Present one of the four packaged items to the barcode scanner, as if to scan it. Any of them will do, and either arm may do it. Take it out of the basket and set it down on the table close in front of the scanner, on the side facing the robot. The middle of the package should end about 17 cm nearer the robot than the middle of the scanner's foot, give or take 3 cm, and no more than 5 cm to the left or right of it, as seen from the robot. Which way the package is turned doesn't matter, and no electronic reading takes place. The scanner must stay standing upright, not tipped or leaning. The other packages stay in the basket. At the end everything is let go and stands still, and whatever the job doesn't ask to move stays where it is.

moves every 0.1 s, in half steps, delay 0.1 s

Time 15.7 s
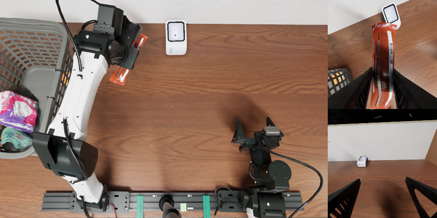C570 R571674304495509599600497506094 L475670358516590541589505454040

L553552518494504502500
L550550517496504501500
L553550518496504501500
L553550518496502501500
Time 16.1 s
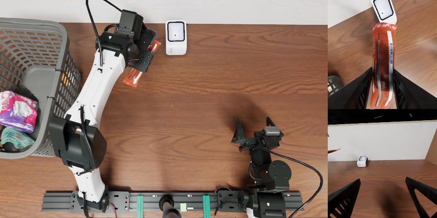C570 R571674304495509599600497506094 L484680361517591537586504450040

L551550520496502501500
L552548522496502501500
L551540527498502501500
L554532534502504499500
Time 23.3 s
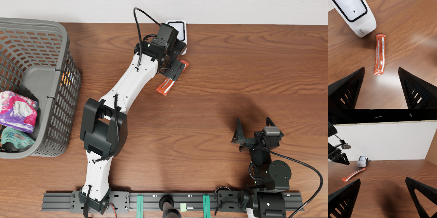C570 R571674304495509599600497506094 L508696363524591533581500441072

hold
hold
hold
hold
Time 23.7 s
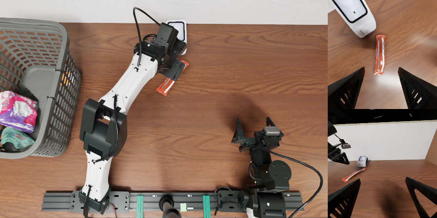C570 R571674304495509599600497506094 L508696363524591533581500441072

hold
hold
hold
hold
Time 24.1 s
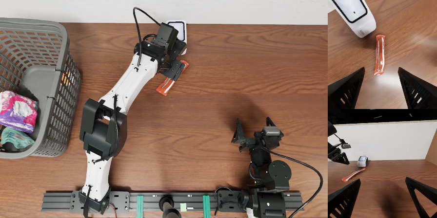C570 R571674304495509599600497506094 L508696363524591533581500441072

hold
hold
hold
hold
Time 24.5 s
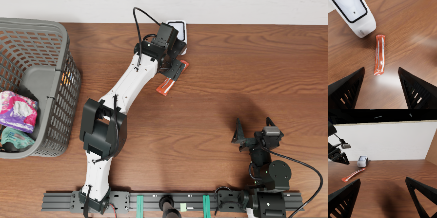C570 R571674304495509599600497506094 L508696363524591533581500441072

done
